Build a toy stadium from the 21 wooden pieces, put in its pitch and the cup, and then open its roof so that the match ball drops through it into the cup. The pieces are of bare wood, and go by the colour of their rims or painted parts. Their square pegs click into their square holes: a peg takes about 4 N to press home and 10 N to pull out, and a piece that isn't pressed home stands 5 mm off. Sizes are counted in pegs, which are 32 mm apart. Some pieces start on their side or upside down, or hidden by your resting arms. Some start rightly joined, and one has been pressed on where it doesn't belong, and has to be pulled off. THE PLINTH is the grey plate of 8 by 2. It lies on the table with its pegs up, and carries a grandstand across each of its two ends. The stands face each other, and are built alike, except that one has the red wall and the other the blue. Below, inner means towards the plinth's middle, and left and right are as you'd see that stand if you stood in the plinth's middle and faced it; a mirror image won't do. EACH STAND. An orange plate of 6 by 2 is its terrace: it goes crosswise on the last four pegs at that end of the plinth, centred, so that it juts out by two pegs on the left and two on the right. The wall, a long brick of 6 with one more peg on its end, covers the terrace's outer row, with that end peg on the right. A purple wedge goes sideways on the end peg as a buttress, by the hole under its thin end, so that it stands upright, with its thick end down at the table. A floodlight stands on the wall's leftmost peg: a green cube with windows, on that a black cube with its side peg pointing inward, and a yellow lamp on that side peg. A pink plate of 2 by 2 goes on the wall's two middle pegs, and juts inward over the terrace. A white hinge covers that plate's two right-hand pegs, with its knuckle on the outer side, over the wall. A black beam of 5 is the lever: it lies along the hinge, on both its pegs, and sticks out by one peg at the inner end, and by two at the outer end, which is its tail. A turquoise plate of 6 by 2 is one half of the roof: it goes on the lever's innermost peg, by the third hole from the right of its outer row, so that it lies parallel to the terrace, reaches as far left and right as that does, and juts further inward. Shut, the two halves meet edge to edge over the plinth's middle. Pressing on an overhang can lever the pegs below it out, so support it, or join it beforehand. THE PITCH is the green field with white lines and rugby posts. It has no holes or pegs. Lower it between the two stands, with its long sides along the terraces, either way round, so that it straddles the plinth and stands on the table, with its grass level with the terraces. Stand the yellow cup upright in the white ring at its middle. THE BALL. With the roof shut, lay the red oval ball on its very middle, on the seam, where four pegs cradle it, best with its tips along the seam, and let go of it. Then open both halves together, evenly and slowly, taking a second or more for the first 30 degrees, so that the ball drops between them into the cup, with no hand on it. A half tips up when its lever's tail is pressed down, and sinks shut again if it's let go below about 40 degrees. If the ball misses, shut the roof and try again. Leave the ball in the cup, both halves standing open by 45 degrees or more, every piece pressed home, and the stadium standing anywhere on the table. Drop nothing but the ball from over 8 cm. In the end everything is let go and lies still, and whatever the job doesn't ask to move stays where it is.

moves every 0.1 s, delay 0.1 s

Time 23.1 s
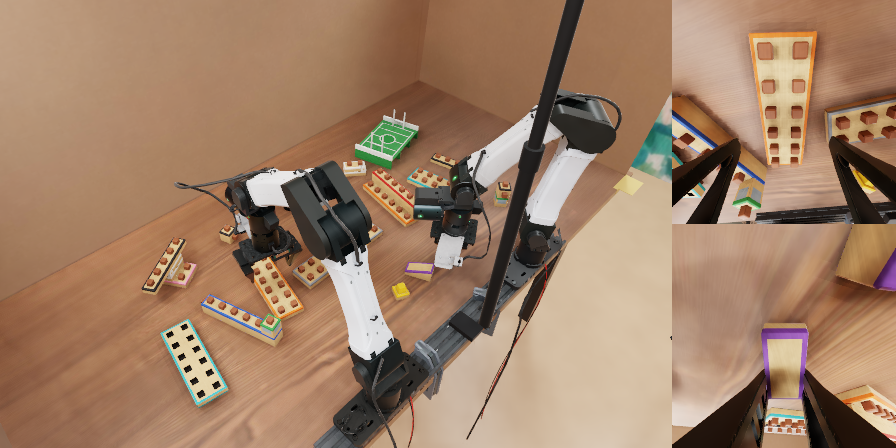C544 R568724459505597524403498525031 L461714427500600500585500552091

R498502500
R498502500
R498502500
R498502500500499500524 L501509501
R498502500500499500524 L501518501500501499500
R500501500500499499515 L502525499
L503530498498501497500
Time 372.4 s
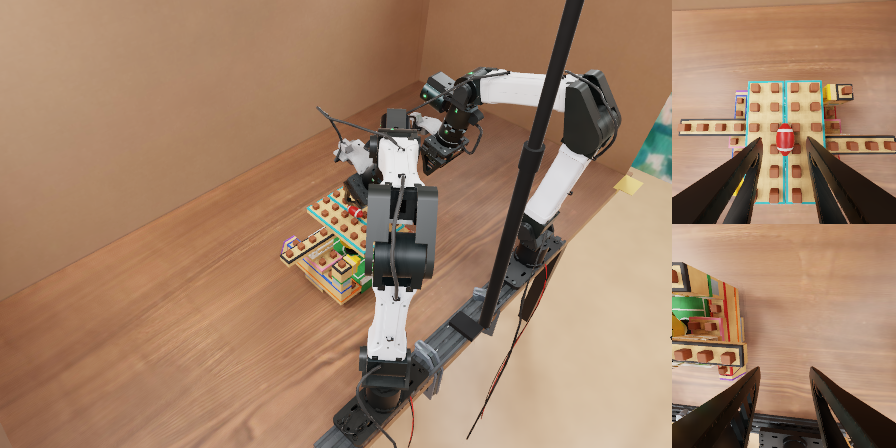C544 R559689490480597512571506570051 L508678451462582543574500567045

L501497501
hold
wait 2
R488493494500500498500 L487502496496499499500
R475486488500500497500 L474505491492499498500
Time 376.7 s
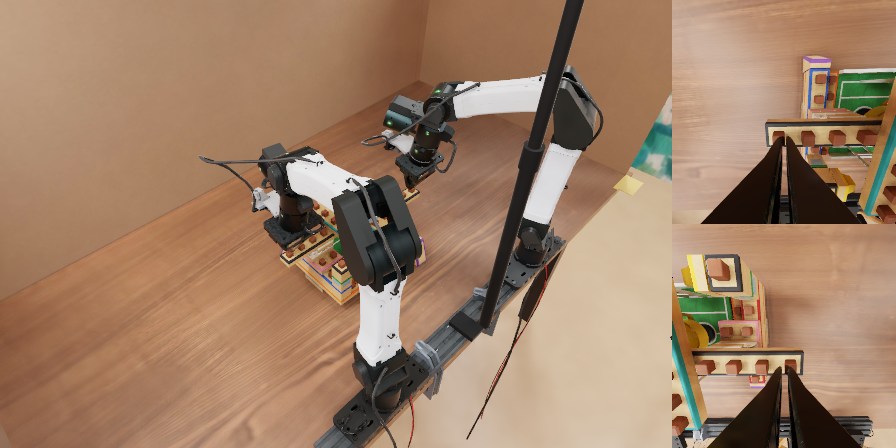C544 R544692477488598516574498567008 L474693426488598515575499567005

R503505502495499503500 L499504497502500497500
R503507501495499502500 L499504497502501497500
R504508501495499501500 L499504497502501497500
R504509502496499501500 L500503498502501498500
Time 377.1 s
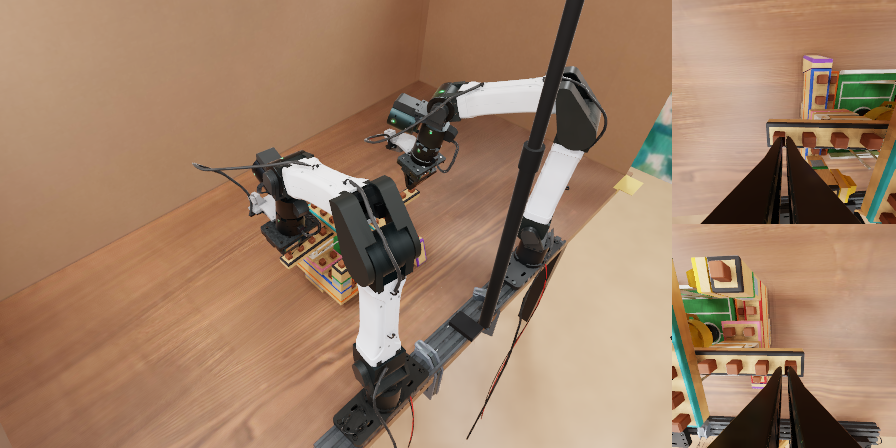C544 R544692477484598514574503567008 L474694425492598517574495567005

R503508501496499500500 L500503498
R503506501497499500500 L501501498
R502506500
R503506501
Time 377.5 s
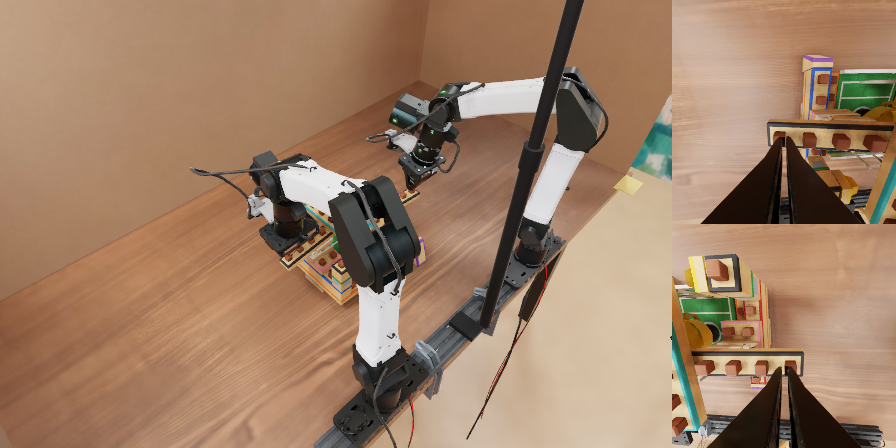C544 R544693477483598512574505567008 L474695425493598518574493567005

R503506501
R502505501
R502504500
R502504500 L501499499
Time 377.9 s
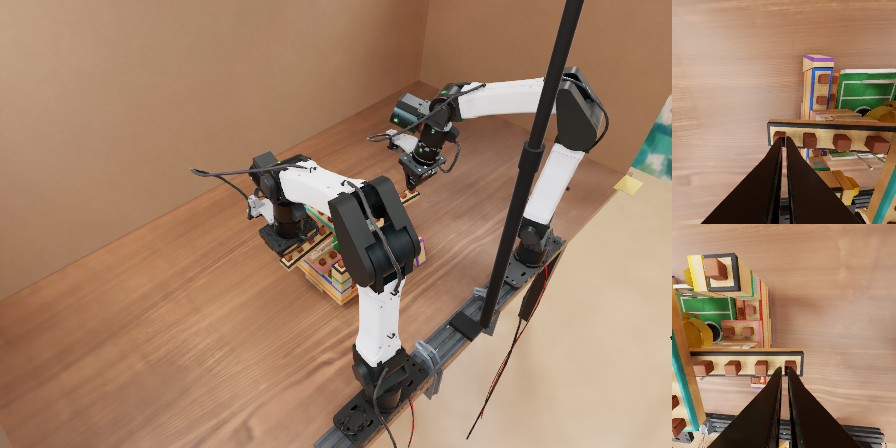C544 R544693477482598511574506567008 L473695425493598518574493567005

R501504500
R501503500
R501503500
R501503500
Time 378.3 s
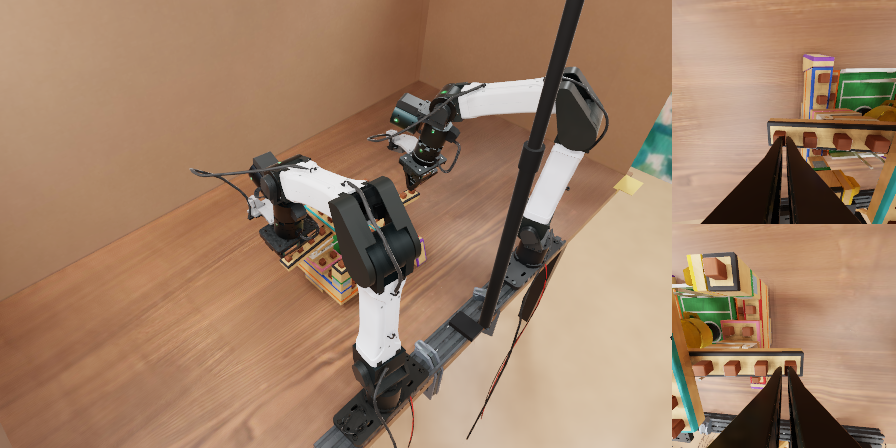C544 R544693478482598510573507568007 L474695425493598518574493566005

R501502499
hold
hold
hold
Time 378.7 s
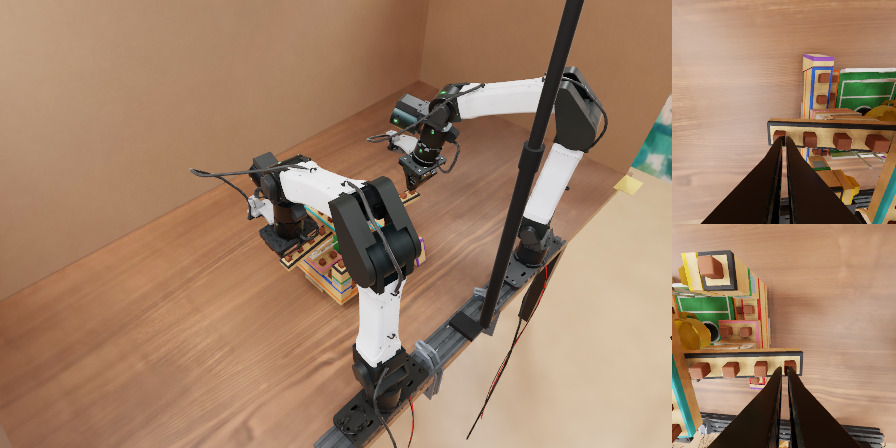C544 R545694478482598510574506567007 L474695424493598518574493566005

R501503500 L500499500501500499500
R502505501 L499500499
R502506501499500500500 L499501499502500498500
R502506501498500502500 L499503499502500498500
R501505501497500503500 L498505499503500497500
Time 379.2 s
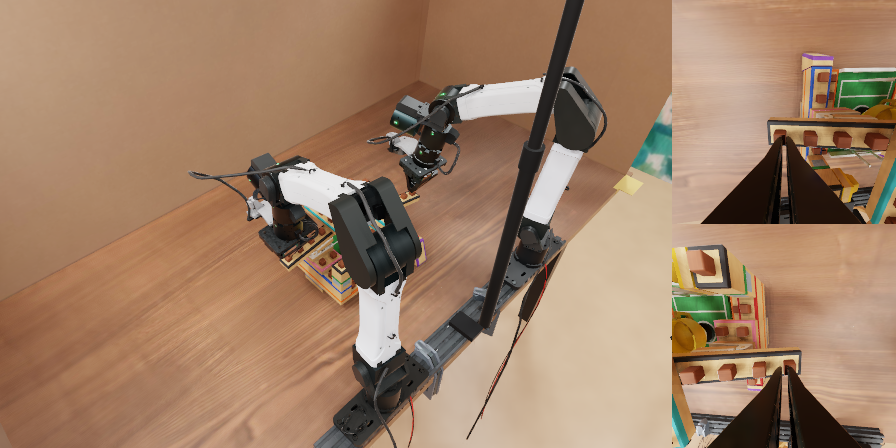C544 R545695478483598510574506567007 L474695424495598520574491567005

R501504501497500504500 L498506499503501497500
R498501501497499505500 L498507499502501497500
R498501501497499505500 L498507500502501498500
R498501501497499506500 L498508500502501497500
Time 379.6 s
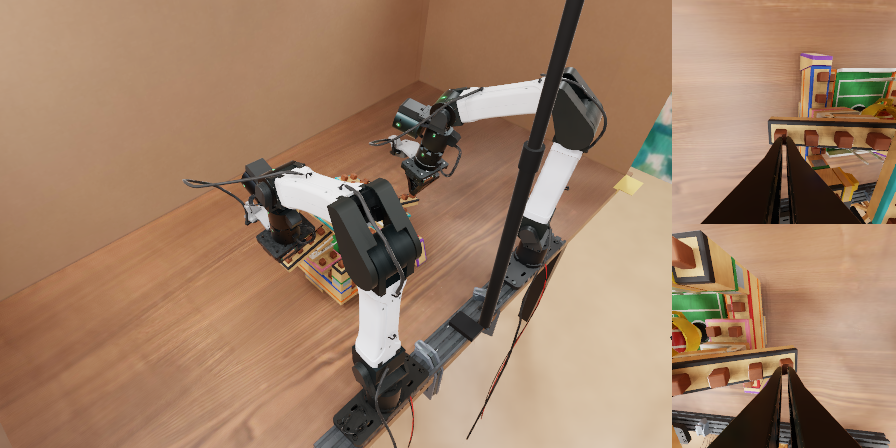C544 R546698478482598507574509566007 L473696424498597523574486566005

R498501501497499506500 L498509500502501497500
R498502501497499507500 L498510500503501496500
R498502501496500508500 L498512500504501495500
R498504501495500509500 L498514500505501494500
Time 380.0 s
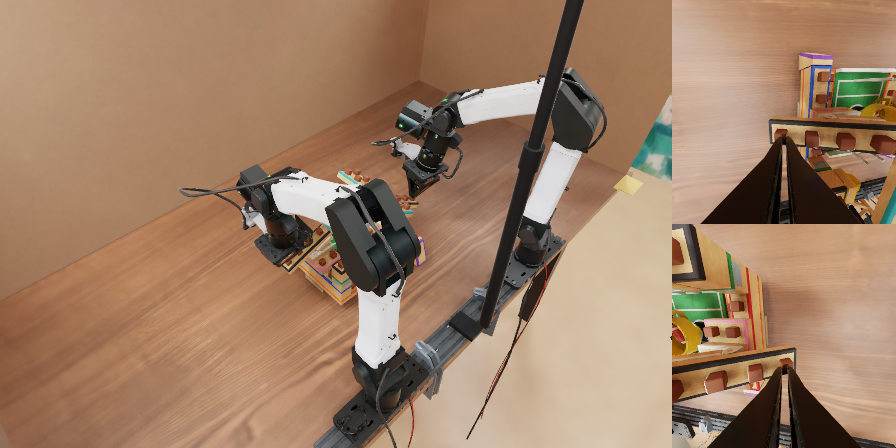C544 R547701478478597503574515566007 L473698423502596527573481566005

R498505501495499510500 L499516501505501493500
R497506500494499510500 L500518502506501492500
R497506500494499511500 L501520503506501491500
R496506500494499510500 L502521504506502490500
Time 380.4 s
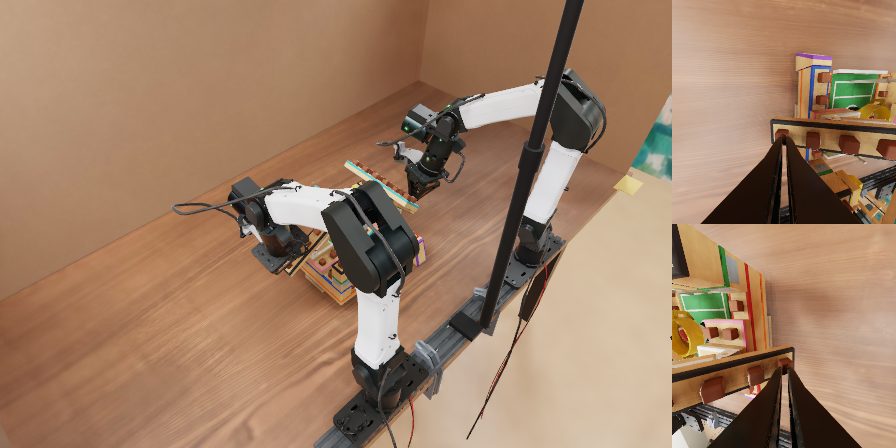C544 R546705478469595495572527564007 L473701423508594534571471564005

R496507500494499510500 L503521504506502490500
R496506500495499508500 L504519504505502491500
R496506499496499507500 L504517504504502492500
R497503500498499505500 L504513504503502494500
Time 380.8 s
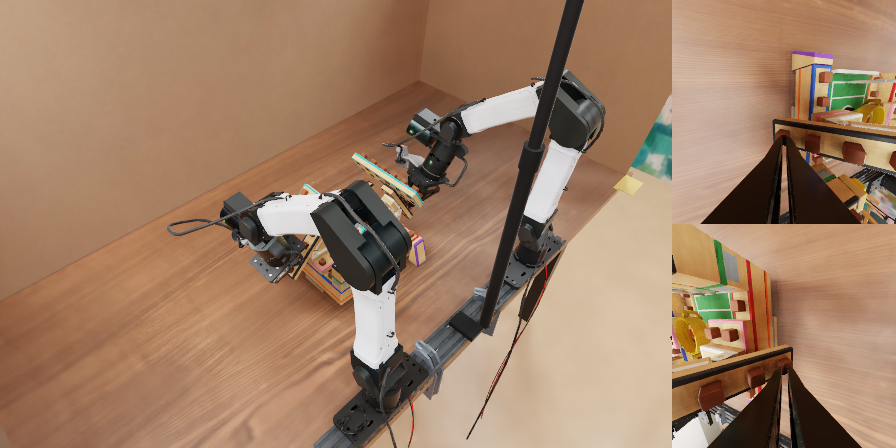C544 R545708477461591488569538562007 L473705424515590541568461561005

R498501501499500504500 L503511504502501495500
R499499503 L503509503501501496500
R499498503 L503508503500501497500
R499498503 L502508503500501497500
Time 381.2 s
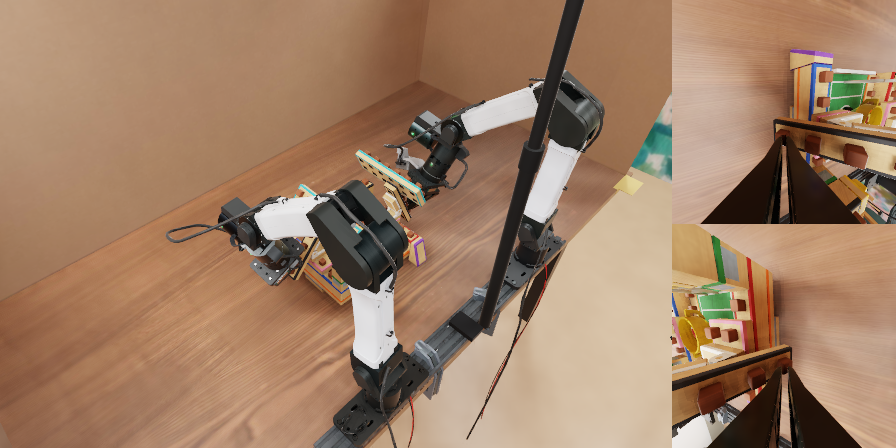C544 R545709477458590486568541561007 L473706424517589543568458560005

R499498503 L502507503500501497500
R499498503 L502506503
R499498503 L501503502
R499498503
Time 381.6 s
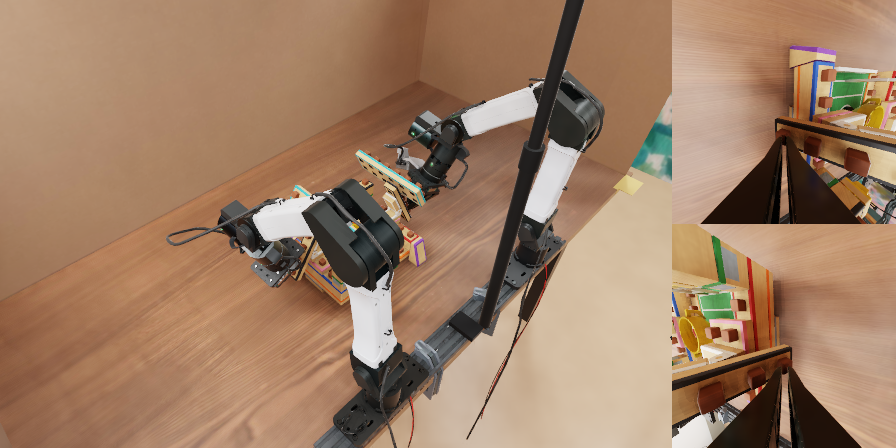C544 R545709477458590486568541561007 L474708424520588543567456560005

R499498503
R499498503
R499499502
R499499502
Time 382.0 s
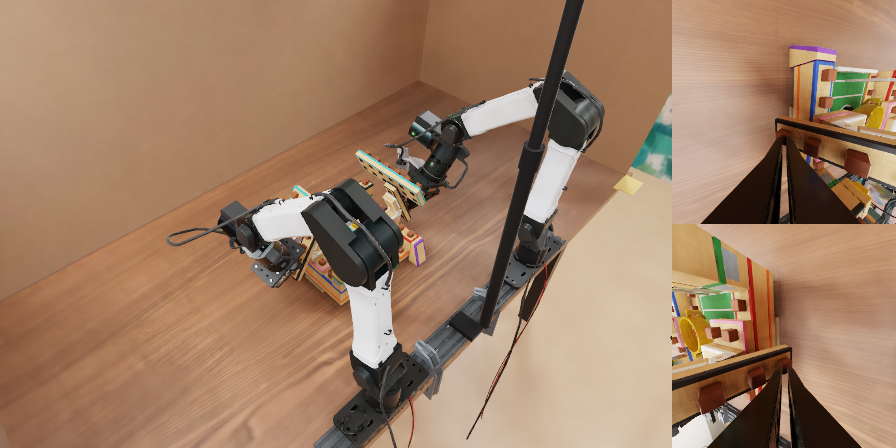C544 R545709477457589486567542561007 L474708424520588543566456560005

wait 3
R496486503502500502500 L496487503501500502500
R492474506503500504500 L493474507503500504500
R497461510504500504500 L488460502504500505500
R502450514504500505500 L482450497505500506500
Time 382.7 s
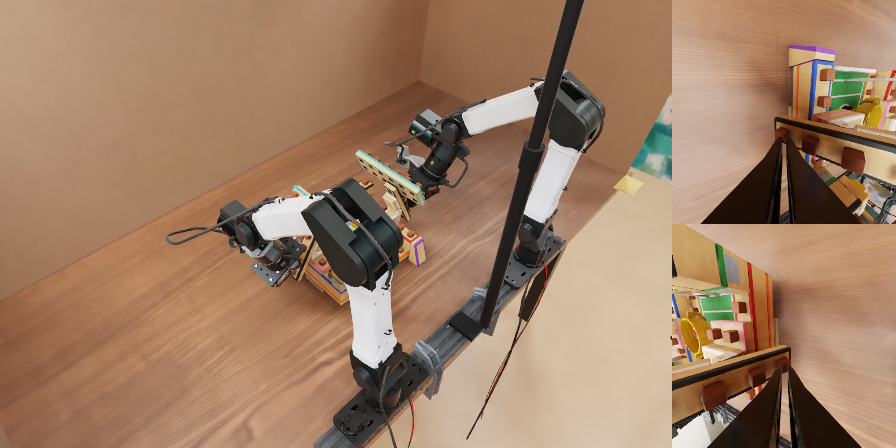C544 R545707478458590487568541561007 L474707424521588542566455560005

R507445516504499505500 L480443492505500507500
R509444515504498505500 L476440488505500507500
R508459510501497503500 L481455488502500505500
R507474504499496502500 L487472489501501502500
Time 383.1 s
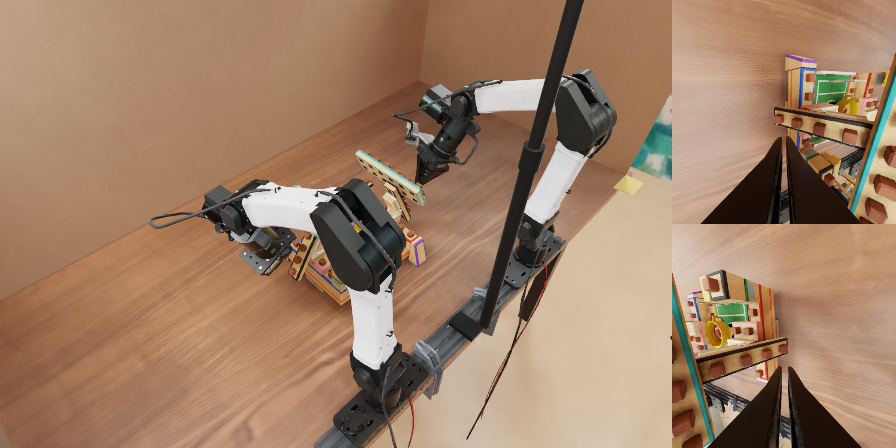C544 R550693483458590490570539560007 L470694421521588542566455560005

R502485499498496502500 L493484493
R497489497498496503500 L494489496
R493490498499497504500 L495490499
R493491497498498504500 L495490499
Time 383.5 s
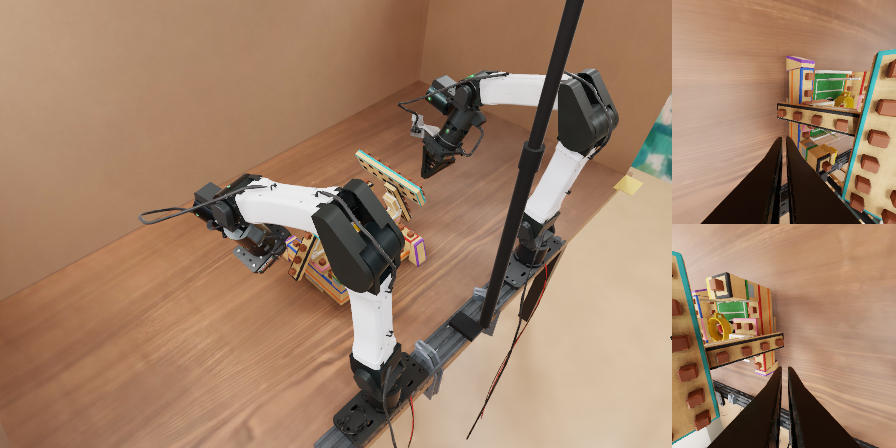C544 R553690485460591489570538561007 L469691419522588542567456559005

R493491497498498503500 L495490499
R494491496498498503500 L495490500
R494493497498498503500 L496493500
R496497497 L498495500
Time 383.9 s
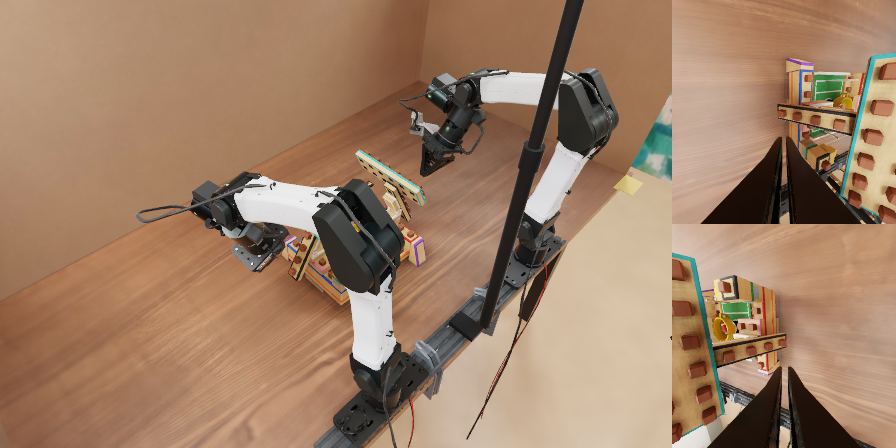C544 R552689485458590489569539561007 L468689419521588542567456559005

R497499498 L499497499
R498500499 L500498500
hold
hold
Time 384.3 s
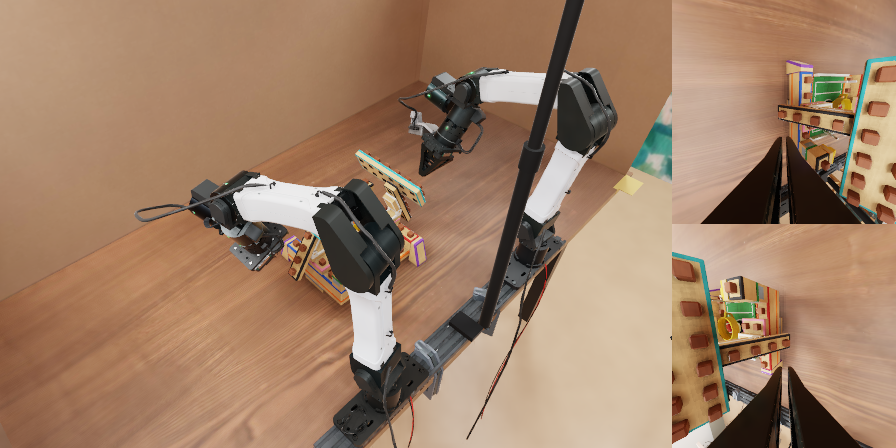C544 R551688484457589487567542561007 L467689419520588543567456559005

hold
hold
hold
hold
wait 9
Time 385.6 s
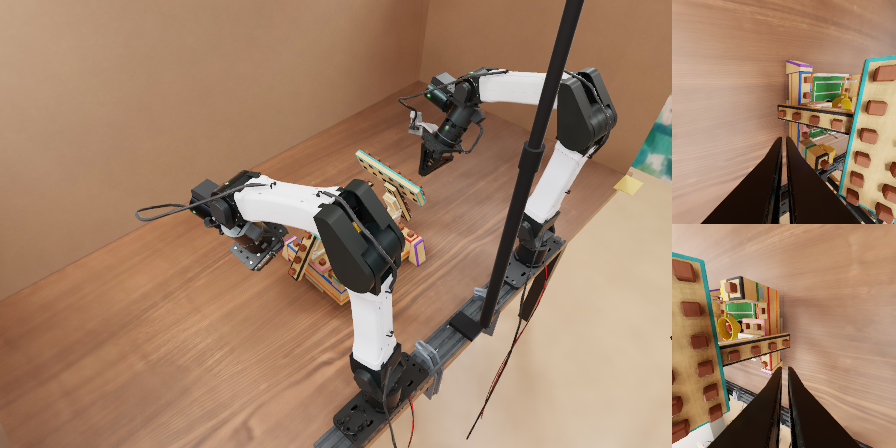C544 R551688484457589487567542561007 L467688419520588543567456559005

hold
hold
hold
hold
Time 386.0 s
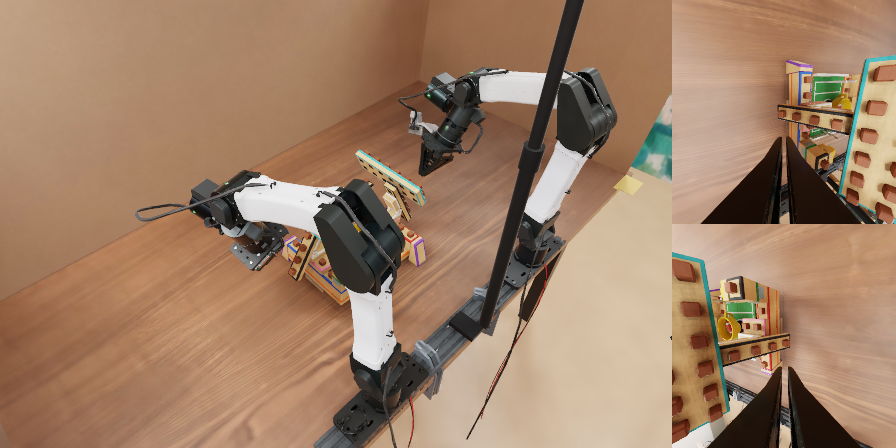C544 R551688484457589487567542561007 L467688419520588543567456559005

done
